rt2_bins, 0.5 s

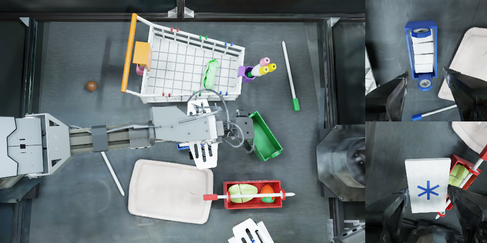R -178 -160 151, 0 0 -100, 89 46 0, 52. L 62 -38 99, 0 3 -100, -99 -14 0, 48. Camera 0 1 862, 14 -1 -99, 0 -100 1

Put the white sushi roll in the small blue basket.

0 128 128 128 128 128 128 94 129 128 128 128 128 128 55
